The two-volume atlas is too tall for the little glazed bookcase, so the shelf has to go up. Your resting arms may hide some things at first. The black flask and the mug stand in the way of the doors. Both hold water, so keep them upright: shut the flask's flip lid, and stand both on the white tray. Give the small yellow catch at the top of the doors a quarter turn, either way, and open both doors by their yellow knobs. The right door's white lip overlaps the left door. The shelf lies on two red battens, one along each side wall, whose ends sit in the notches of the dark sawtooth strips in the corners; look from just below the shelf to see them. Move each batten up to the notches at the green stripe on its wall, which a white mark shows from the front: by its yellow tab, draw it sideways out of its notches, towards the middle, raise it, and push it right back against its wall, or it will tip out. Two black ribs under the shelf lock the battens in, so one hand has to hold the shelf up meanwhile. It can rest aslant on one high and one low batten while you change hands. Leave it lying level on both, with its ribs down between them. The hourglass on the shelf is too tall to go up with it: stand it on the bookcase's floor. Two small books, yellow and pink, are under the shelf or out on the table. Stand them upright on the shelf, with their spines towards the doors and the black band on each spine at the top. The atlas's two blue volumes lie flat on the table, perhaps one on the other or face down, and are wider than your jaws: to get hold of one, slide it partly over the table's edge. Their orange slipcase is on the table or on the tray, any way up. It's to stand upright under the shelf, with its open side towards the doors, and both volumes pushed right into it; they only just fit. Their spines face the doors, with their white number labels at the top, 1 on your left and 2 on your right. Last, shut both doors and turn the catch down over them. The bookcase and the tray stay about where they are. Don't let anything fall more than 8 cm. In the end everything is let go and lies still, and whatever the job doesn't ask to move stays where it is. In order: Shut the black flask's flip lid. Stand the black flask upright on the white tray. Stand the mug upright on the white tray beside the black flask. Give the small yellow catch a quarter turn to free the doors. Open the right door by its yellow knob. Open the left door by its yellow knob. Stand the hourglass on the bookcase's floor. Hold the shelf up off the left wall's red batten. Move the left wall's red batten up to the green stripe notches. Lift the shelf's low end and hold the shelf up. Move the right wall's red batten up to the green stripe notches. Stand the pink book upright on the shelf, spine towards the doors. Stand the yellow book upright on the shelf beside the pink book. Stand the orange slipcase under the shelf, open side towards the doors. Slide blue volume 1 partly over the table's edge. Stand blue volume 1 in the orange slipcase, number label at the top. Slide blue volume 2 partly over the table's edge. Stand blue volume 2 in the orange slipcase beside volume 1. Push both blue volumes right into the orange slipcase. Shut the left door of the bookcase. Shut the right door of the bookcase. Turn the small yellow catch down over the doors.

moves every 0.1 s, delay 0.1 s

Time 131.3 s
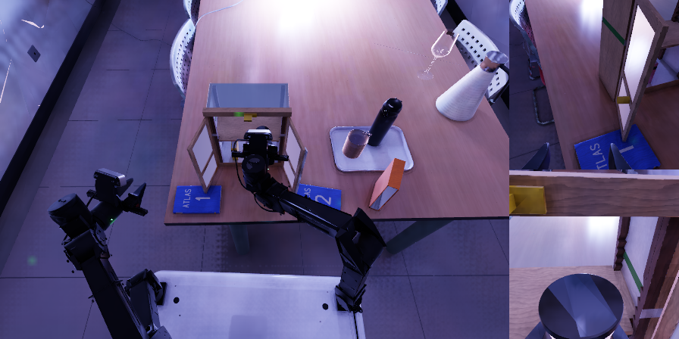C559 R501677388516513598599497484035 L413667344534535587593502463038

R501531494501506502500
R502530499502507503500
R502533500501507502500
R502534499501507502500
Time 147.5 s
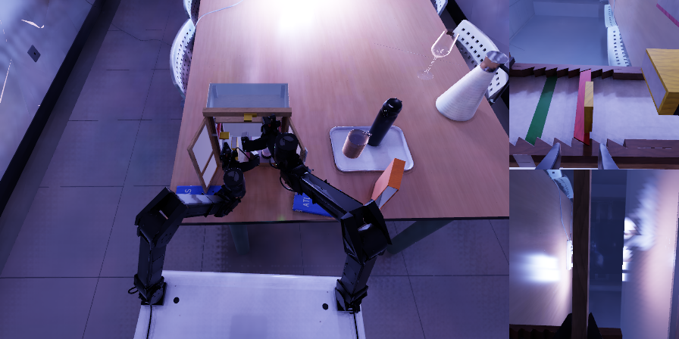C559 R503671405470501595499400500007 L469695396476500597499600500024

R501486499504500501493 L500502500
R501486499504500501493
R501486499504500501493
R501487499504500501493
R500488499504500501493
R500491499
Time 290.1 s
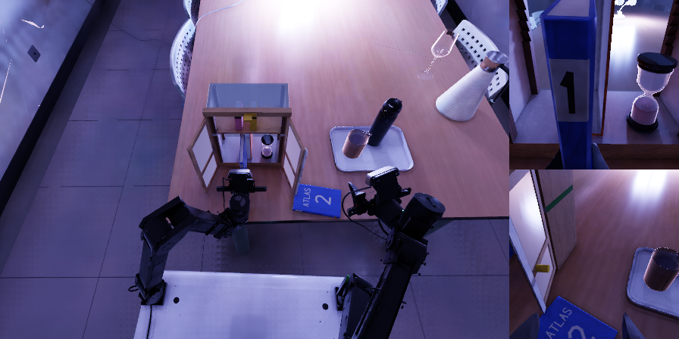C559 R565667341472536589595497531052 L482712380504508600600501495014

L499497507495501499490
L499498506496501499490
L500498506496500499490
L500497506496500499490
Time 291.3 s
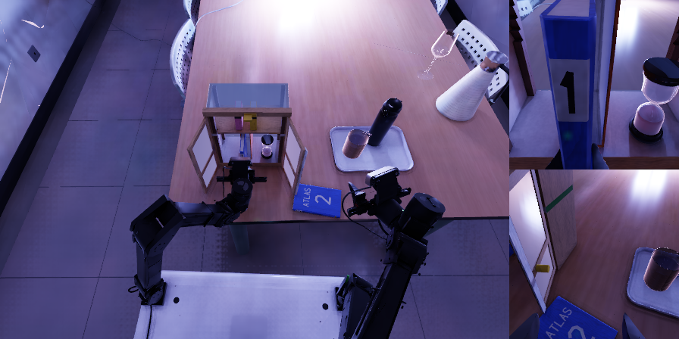C559 R565667341472536589595497531052 L483710386505519598600502495014

L500498509
L500498507
L500498507
L500498508
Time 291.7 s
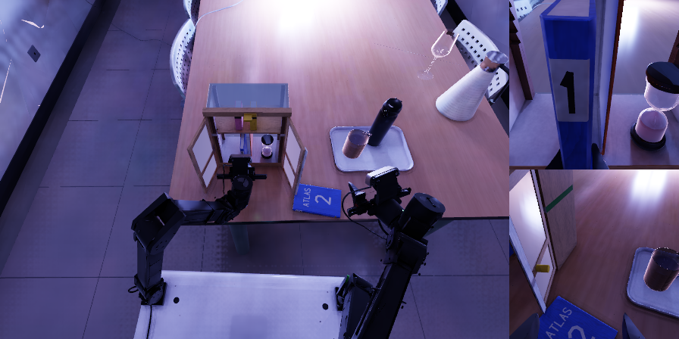C559 R565667341472536589595497531052 L483710389505519598600502495014

L500498508
L500498506
L500498507
L500498508
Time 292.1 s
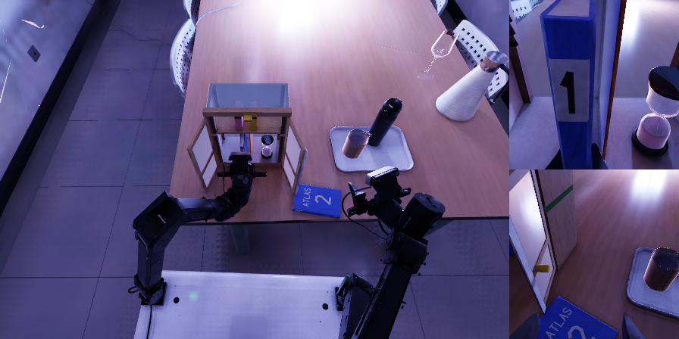C559 R565667341472536589595497531052 L483710391505519598600501495014

L500498509
L500498507
L500498507
L501498508
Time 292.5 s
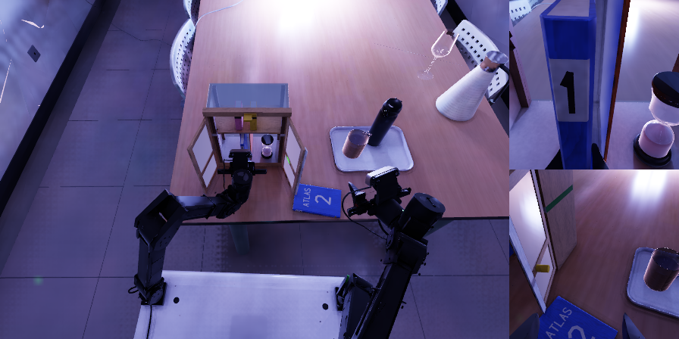C559 R565667341472536589595497531052 L483710393505519598600501495014

L500497509
L500497507
L500498507
L500498508
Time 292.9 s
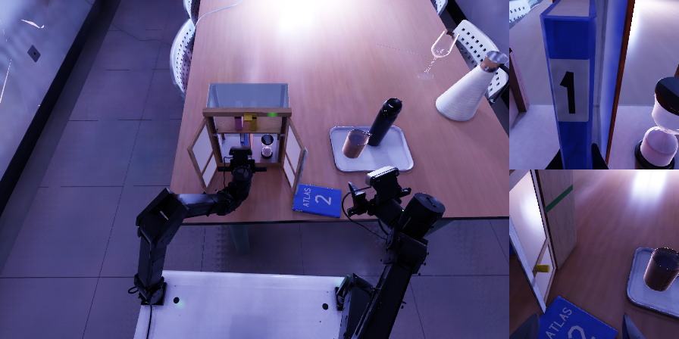C559 R565667341472536589595497531052 L483710396505520598600501495014

L500497509
L500497507
L500498504
L500498502
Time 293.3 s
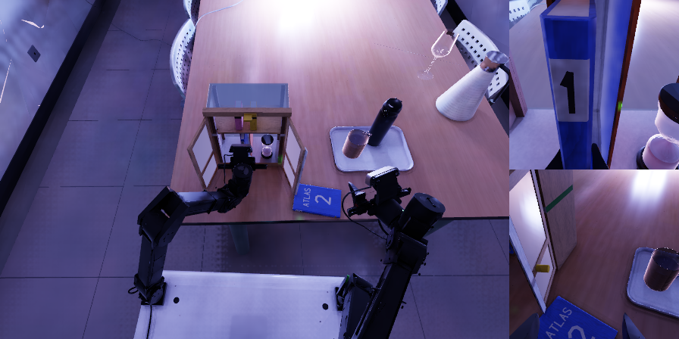C559 R565667341472536589595497531052 L483710399505520598600501495014

L500497501
L500498501
L500498501
L500497501
L500498501
L500498501
L500498501
L500498501
L500498501
L500497501
L500498501
L500498501
L500498501
L500498501
L500498501
L500498500
L500498500
L501498500
L500498500
L500498500
L500498500
L500498500
L500498500
L501498500501500499515
L500498500501500499515
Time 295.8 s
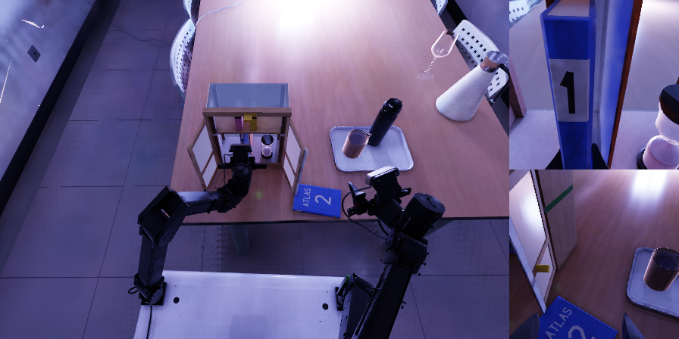C559 R565667341472536589595497531052 L483710399505519598600501495015

L500498500501500499511
hold
L501502499
L501502499
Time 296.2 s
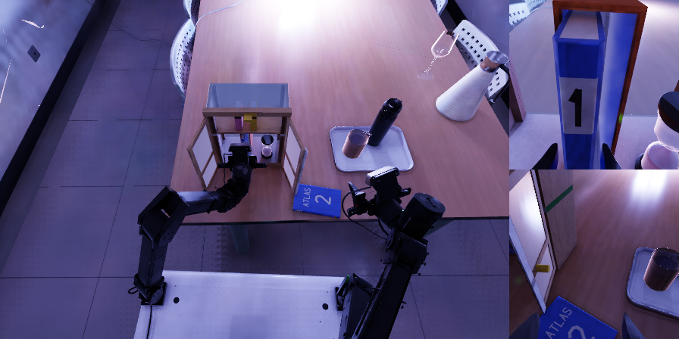C559 R565667341472536589595497531052 L483708399505518598600499495027

L501503499
L501502499
L500502499
L500503499
L501503499
L501503499
L501503499
L500503499
L501503499
L500502499
L500502499
L501502499
L501502499
L500502499
L500503499
L501502499
L500502499
L500502499
L501502499
L500502499
L500502499
L501502499
L501502499
L500502499
L500502499
L500502499
R499507504496502499527 L500501490
R499514508492503499527 L500500480
R500522513486506499515 L499495470
R499526515483508499500 L499491464
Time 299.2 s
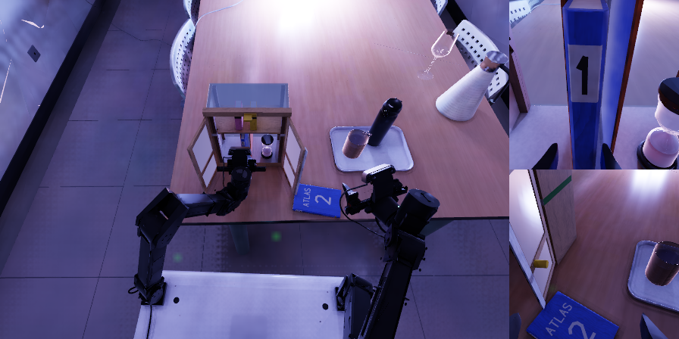C559 R565670343474542587595498530078 L482709395505519598600501494027

R501519510488507499500 L498492475
R502517508490507499500 L491491477500497500500
R500517510489506499500 L483490473500496500500
R500520511487506499500 L481488469501496500500
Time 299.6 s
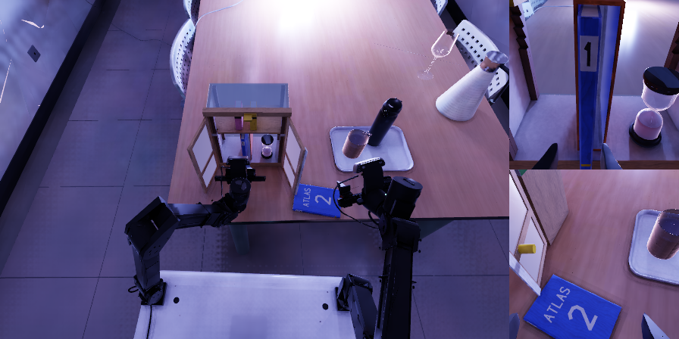C559 R564678348480557580597502523079 L481706384504518598600501495027

R500519510487506499500 L479488471500497500500
R500518510488506499500 L475487474498498500500
R500519510488506499500 L473487475497498500500
R500513506492505499500 L483494483
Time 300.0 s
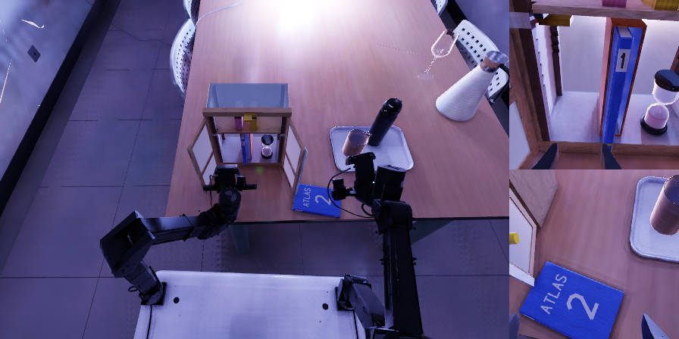C559 R563685352485570570599504517079 L472700373502518598600500498027

R500512506492505499500 L482495484496501501500
R499514509490505499500 L476493480495503501500
R499519510488506499500 L472489478495503500500
R500513505491505499500 L482496485495502501500
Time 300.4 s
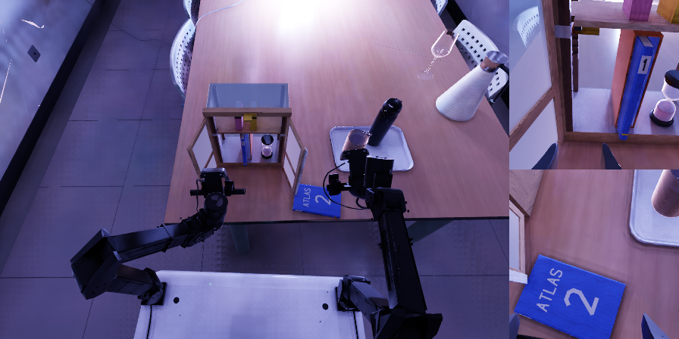C559 R563691356489578562599505511079 L464694366504521598600499497027

R501512505491505499500 L482497486494504501500
R500514508490505499500 L476494484493506501500
R499519509488505499500 L471490481493506500500
R500513505491504499500 L482498486494505501500
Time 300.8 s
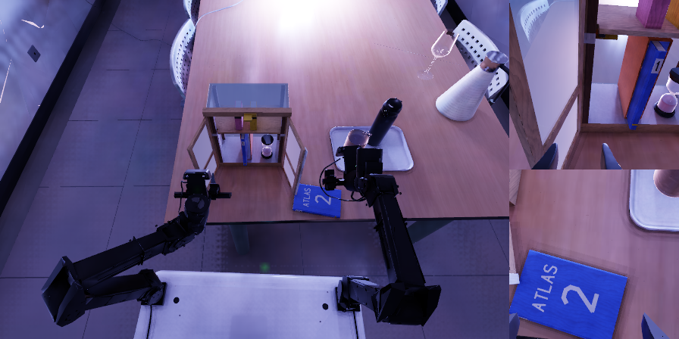C559 R562697360493585552600505505079 L454689361509525596600497492027

R500512505491504499500 L482499487494506502500
R499514507490505498500 L476495486493507502500
R499518508488506498500 L471489483494508502500
R500513504491505499500 L482495488495507502500
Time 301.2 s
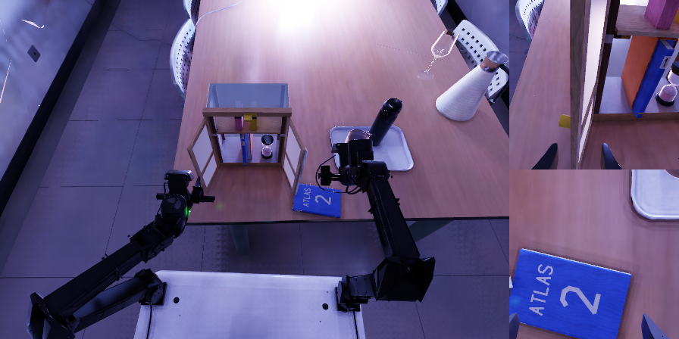C559 R561702363496591541600505500079 L445685356515531594599495486027

R500512504491504499500 L483495488495508502500
R499514506489505498500 L478492487496509502500
R499519508487505498500 L473486485497509502500
R500513503491504499500 L485492489497508502500
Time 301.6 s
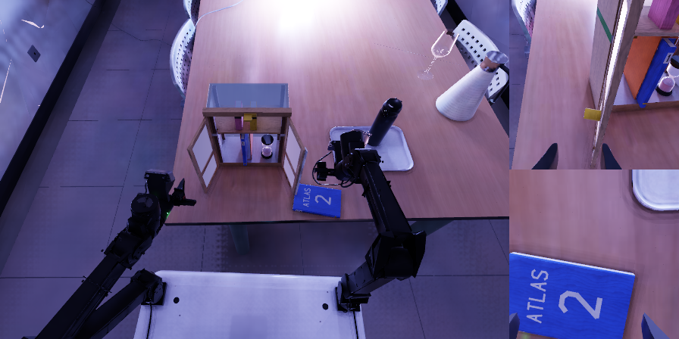C559 R561708367498596529600504494079 L434680352522533592598495479027

R500512503491504499500 L486493489498508503500
R499513506489505498500 L479490487499508503500
R499518506487505498500 L476485486500509503500
R500513501490504498500 L487491489499509502500
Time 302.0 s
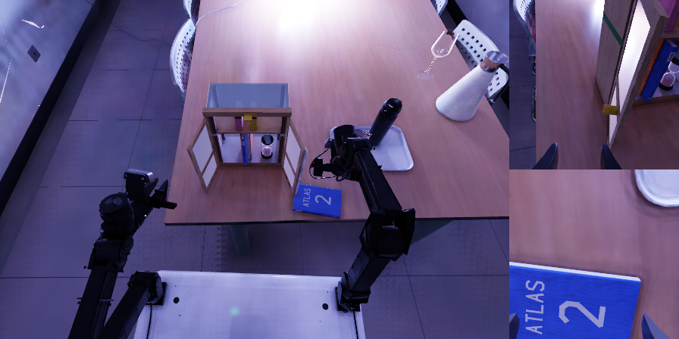C559 R560714371500599517599502489079 L424674349526534590596497473027

R501509500492503498500 L492495491499508502500
R501507501493503498500 L490494492499506503500
R501509501493503498500 L490493493499505502500
R500507499494503498500 L494495493499504502500
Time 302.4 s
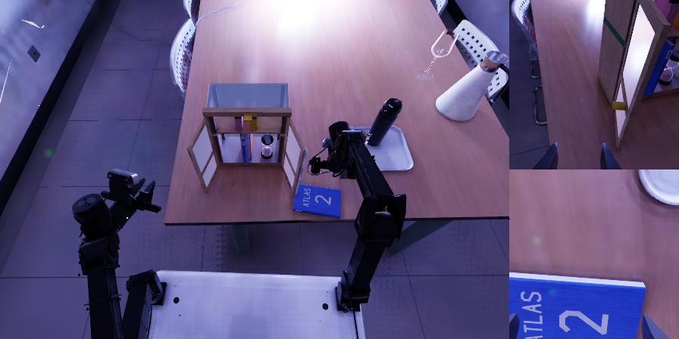C559 R560718373501600508599500485079 L418670346530534589595500468027

R500505499495502499500 L496497494499504501500
R501504498495502499500 L496498496500503501500
R501504498495501499500 L497499497499503500500
R501503498496501499500 L497498496499503500500
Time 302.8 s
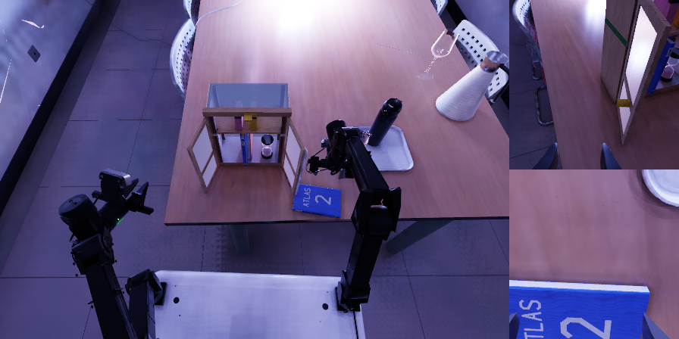C559 R559720374501600503599499483079 L415668345531535589594502466027

R501503498496502499500 L497497496499503500500
R501503498496502499500 L498498496500503500500
R501502496496501499500 L500499498
R501500495 L502500499
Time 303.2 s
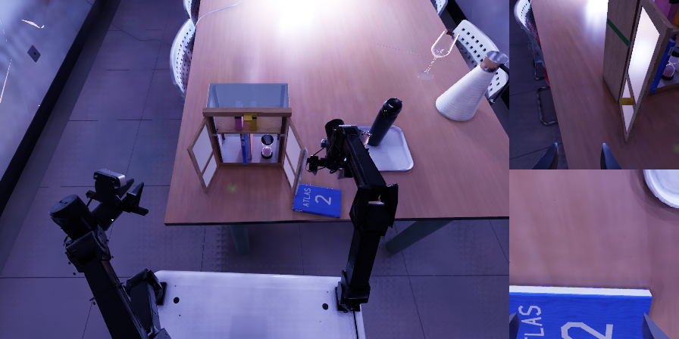C559 R559721375502600500598499482079 L412666344532535588594503465027

R501499496 L503501499
R501499496 L503501499
R501500496 L503501499
R501500496 L502501499
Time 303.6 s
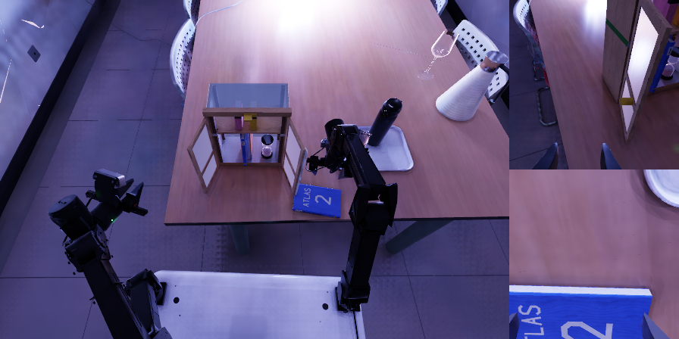C559 R559721375502600499598498482079 L412666344532534588593504465027

R501500496 L503501499
R501500496 L503501499
R501499496 L503501499
R501500497 L502501499
R501500498 L502501499
L503501499
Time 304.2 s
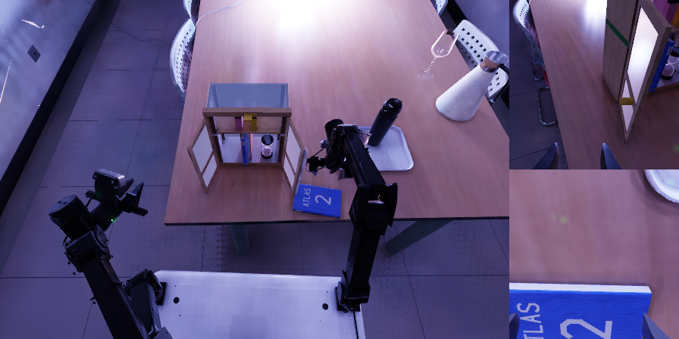C559 R559721375502600498598498482079 L412666344532534588593504465027

L503501499
L503501499
L502501499
L502501499
L503501500
L503501500
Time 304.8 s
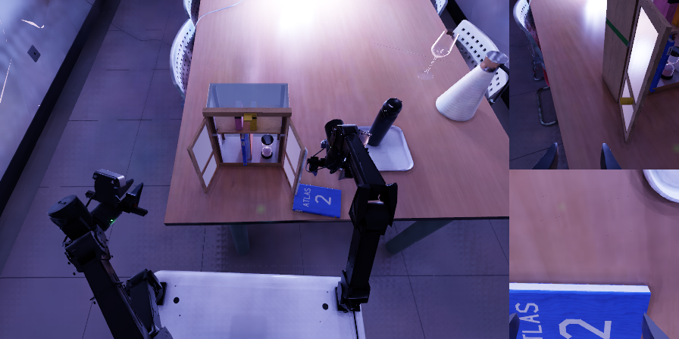C559 R560721374502600498598497482079 L412666344532534588593504464027

L502501500
hold
hold
R500507500
R500515501
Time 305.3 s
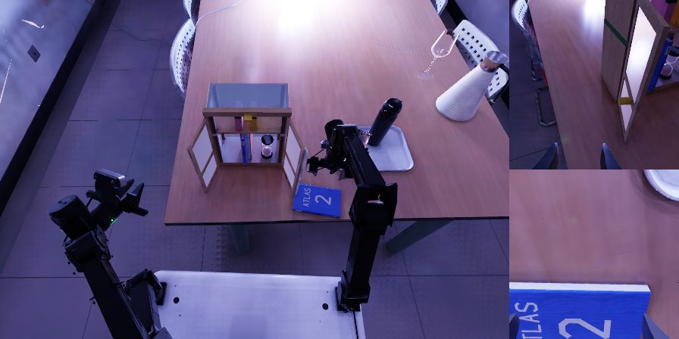C559 R560722374502600497598497482079 L413666344533534588593504464027

R500524504
R500531506
R500530505
R500523505
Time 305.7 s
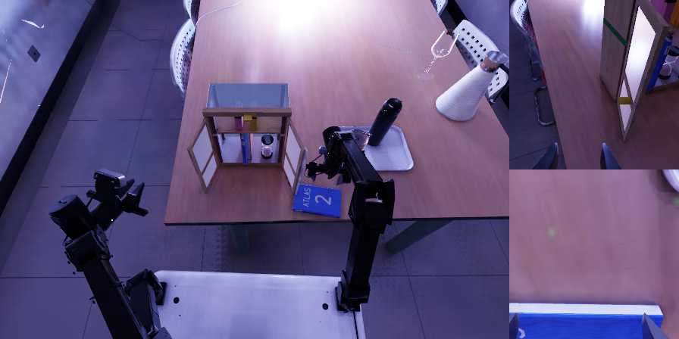C559 R560731374502600496598497482079 L413666344533535588593503464027

R499513497
R498508489501499500500
R497502484501497500500
R495499482501496500500
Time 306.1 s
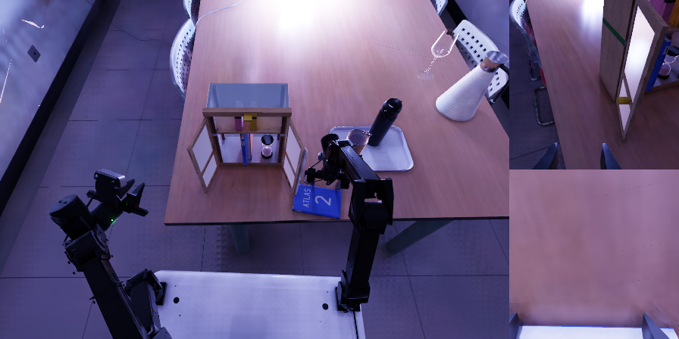C559 R559736371503600497598497482079 L413667344534535588593503463027

R496500486500497501500
R497501486499496501500
R498501486499496501500
R498501484499496500500
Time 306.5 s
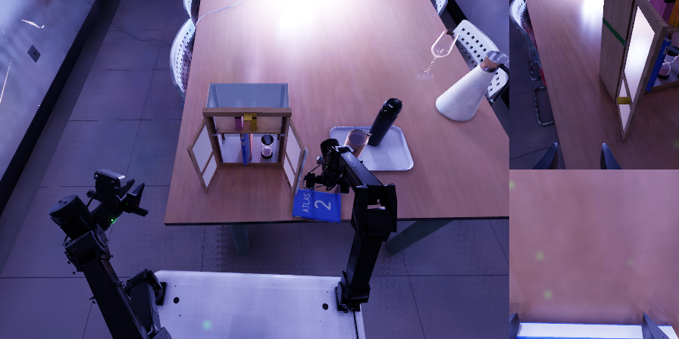C559 R558736366503600499599497485079 L413667344534535588593503463027

R497501489499497500500
R498501491
R499501491499498501500
R498501489499497501500
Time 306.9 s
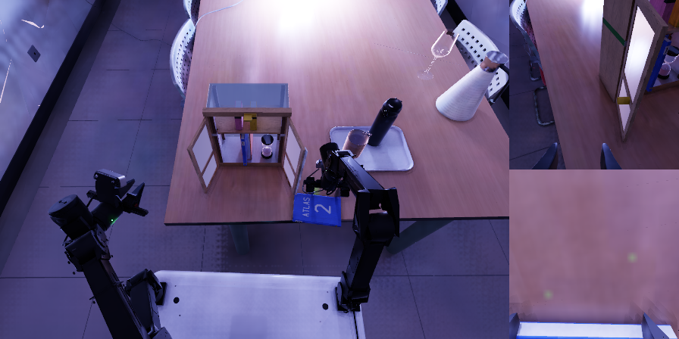C559 R558736363503600499599497488079 L413666344534535588593503463027

R498502489498497501500
R498502489498497501500
R498502490
R498501493
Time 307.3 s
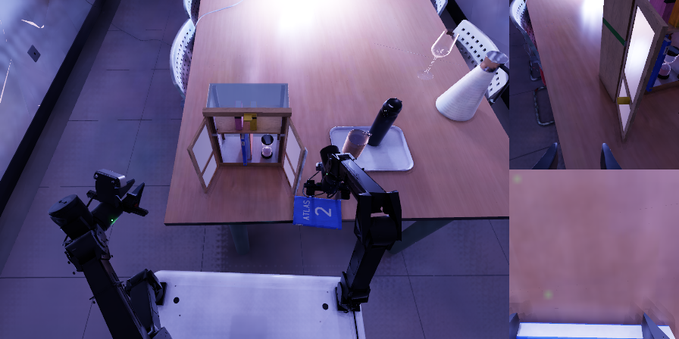C559 R558736360503600500599497490079 L413666344534535588593503463027

R498501495
R499501496
R499501496
R499501497
R499501497
R499501496
R499501497
R499501497
R499501497
R499501497
R499501497
R499501497
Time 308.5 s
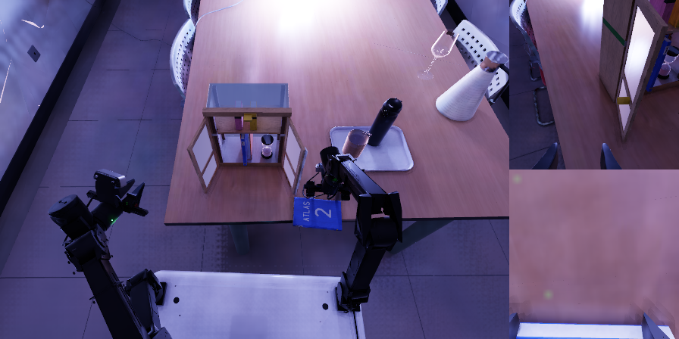C559 R558736359503600499599497490079 L413666344534535588593503463027

R499501497
R499501498
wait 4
R500496500
R500492501
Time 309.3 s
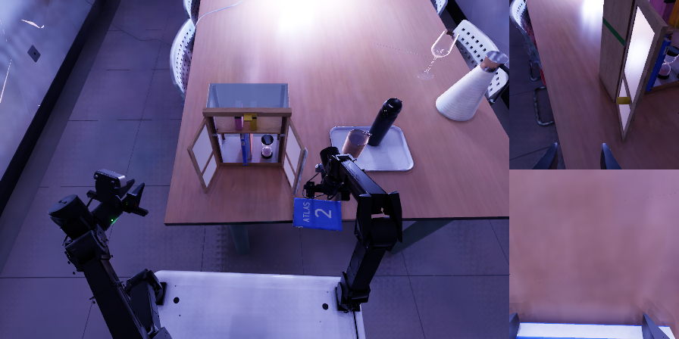C559 R557736358503600498600497491079 L413666344534535588593503463027

R500482502
R500474504
R501471494504496497500
R502472484506491495500
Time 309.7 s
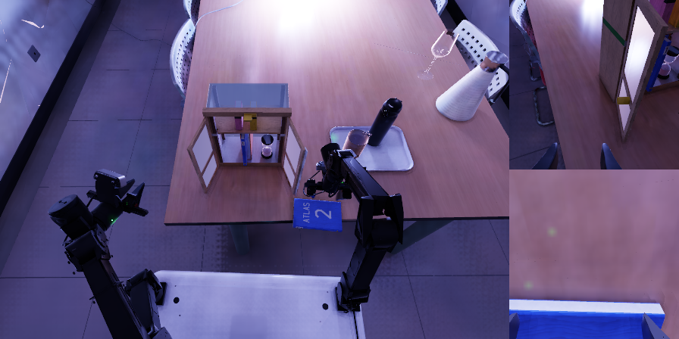C559 R557730357502600496600497492079 L413666344534535588593503463027

R503483476507487492500
R504494476509485491500
R502499479510484490500
R500498485512484490500
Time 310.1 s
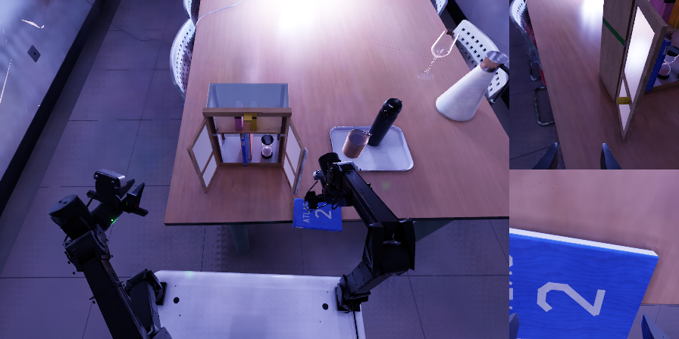C559 R557725345511599503599489509079 L413666344534535588593503463027

R498497488512484490477
R497497489511484490477
R496497492511484490487
R495497493511485489500
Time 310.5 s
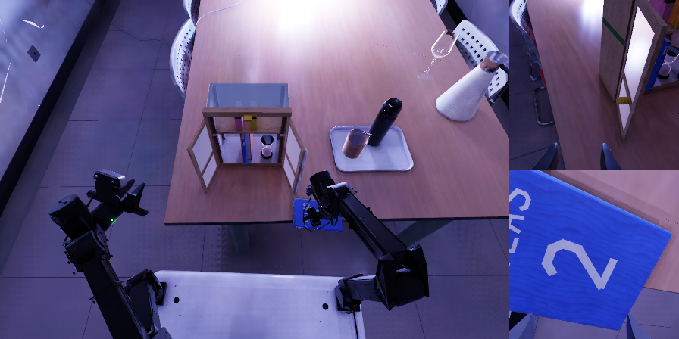C559 R555726336521597516592475529057 L413666344534535588593503463027

R493497495512486489500
R493497496512486489500
R492497498511486489500
R492496499511486488500
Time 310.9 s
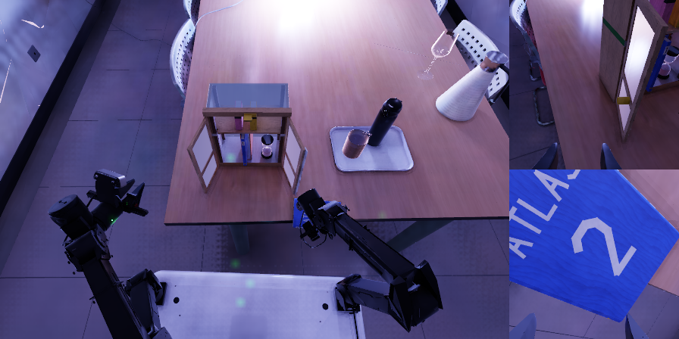C559 R553726331528592528582462543056 L413666344534535588593503463027

R492497500511487488500
R492497500511487488500
R492497501511487489500
R492497502511487489500
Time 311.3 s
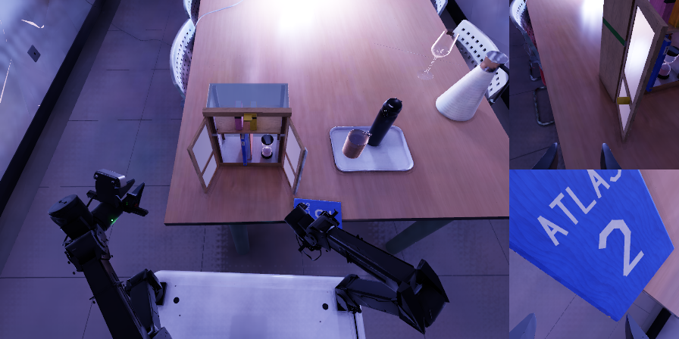C559 R550727327536583543561444556056 L413666344534535588593503463027

R492497503510487489500
R491497503510487489500
R491498503510486489500
R492499504510486490500
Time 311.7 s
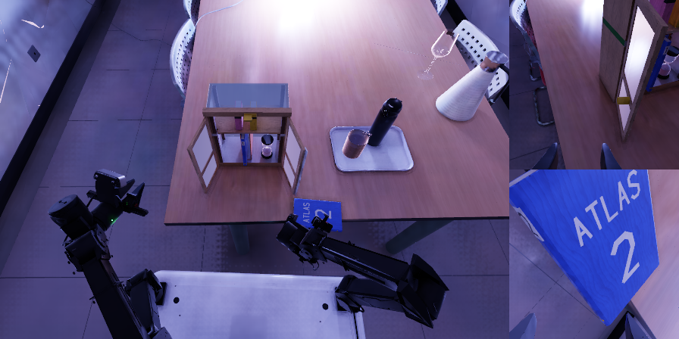C559 R547728326538575555542433561056 L413666344534535588593503463027

R494497506508491494500
R494497507507491495500
R492497507508487493500
R491498507509484493500
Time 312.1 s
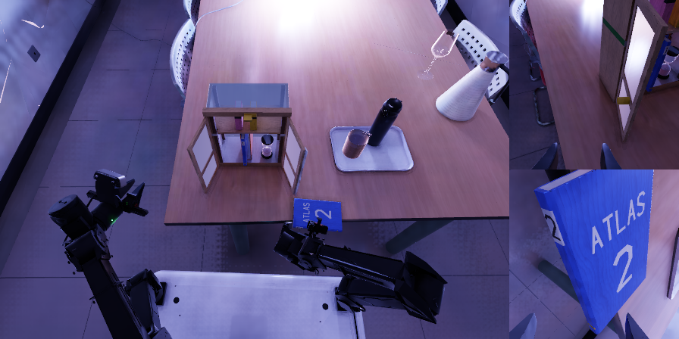C559 R546729325536566566521426563056 L413666344534535588593503463027

R490497509509483494500
R492496509507490497500
R494494507506496499500
R496494506505499501500
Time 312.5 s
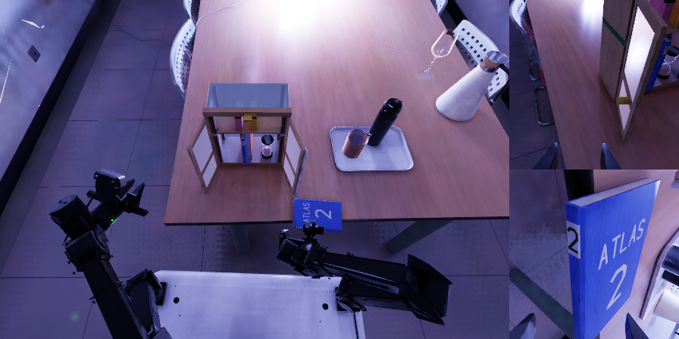C559 R544730326528561574504422562056 L413666344534535588593503463027

R498495505504501501500
R498494505504501502500
R498494505504501502500
R498494505504501502500
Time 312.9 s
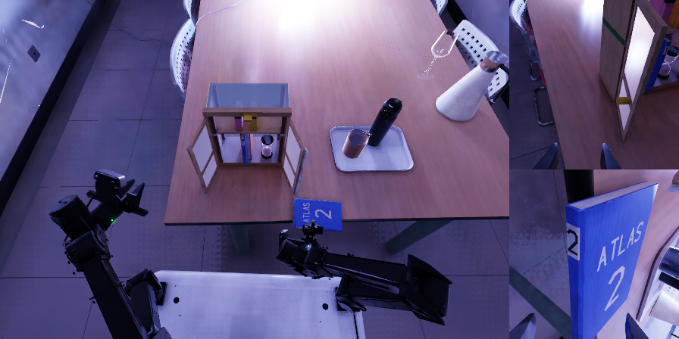C559 R544730326528560575503422562056 L413666344534535588593503463027

R498495504504501502500
R498495504504501502500
R498495505504502502500
R498495505504502502500
R498495505504502502500
R497494505504502502500
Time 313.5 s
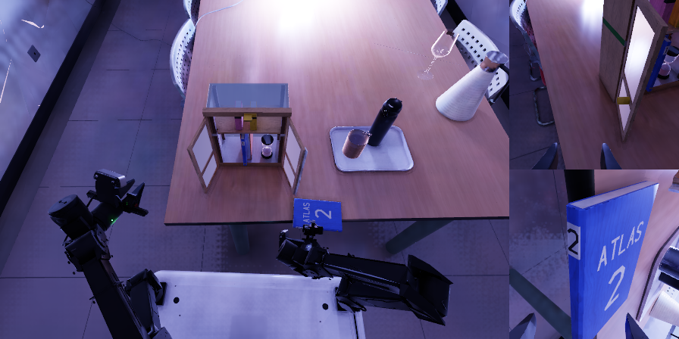C559 R544730326528560575502422562056 L413666344534535588593503463027

R497494505504502502500
R498494505504501502500
R498494505504501502500
R498495505504501502500
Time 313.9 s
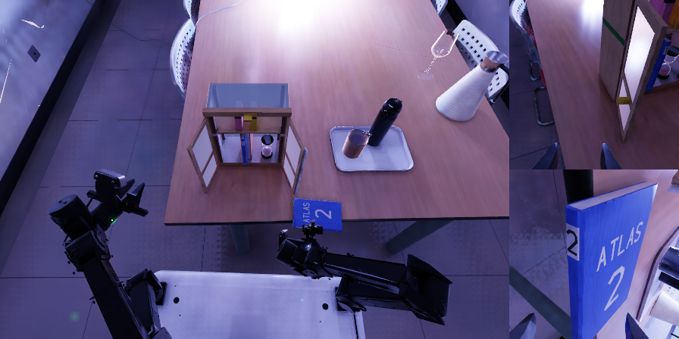C559 R544730326528560575503422562056 L413666344534535588593503463027

R498495504504501502500
R498495504504501502500
R498495505504502502500
R498495505504502502500
R498495505504502502500
R498494505504502502500
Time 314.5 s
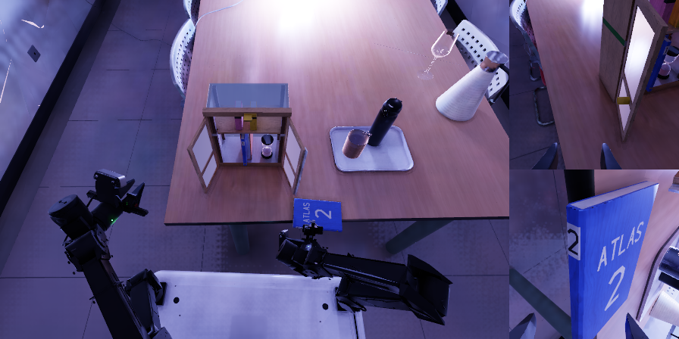C559 R544730326528560575502422562056 L413666344534535588593503463027

R498494505504501502500
R498494505504501502500
R498495505504501502460
R498495504504502502460
R497495504504502502460
